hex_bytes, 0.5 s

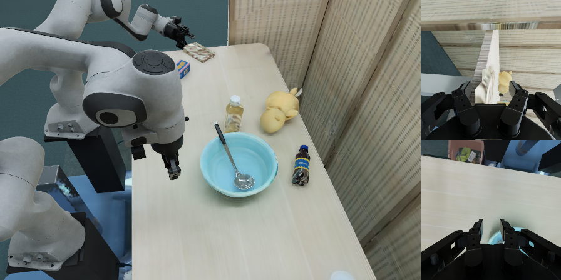R -97 655 433, 0 100 0, -31 0 95, 30. L -95 942 1404, 82 16 -55, 14 -99 -7, 65. Camera 962, 0 78 62, 100 0 0

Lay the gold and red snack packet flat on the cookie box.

800800800800800800A5A8017FE7FA7FB7F67EEB67
